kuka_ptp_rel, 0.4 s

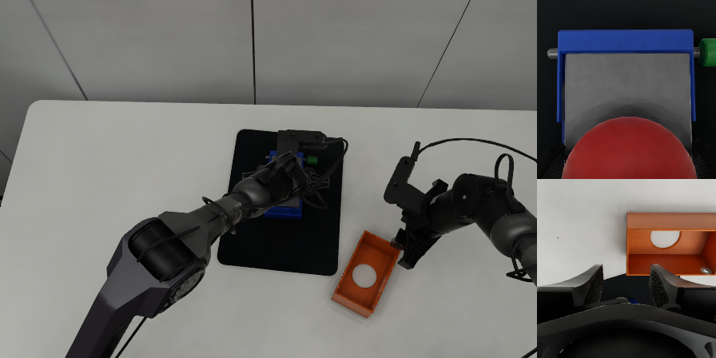R joints 6 91 -51 17 47 -65, 287 -223 127, 12 22 -97, -88 47 0, 45. L joints -45 137 -103 22 44 -54, 423 -18 47, 40 -2 -91, -6 -100 0, 62. Camera -11 13 952, 44 0 -90, 1 -100 0

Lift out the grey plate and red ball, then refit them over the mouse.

R: GRIP(44.4)
L: PTP_REL {A1 0.00, A2 -0.15, A3 0.23, A4 0.07, A5 -0.16, A6 -0.26}
L: GRIP(83.9)
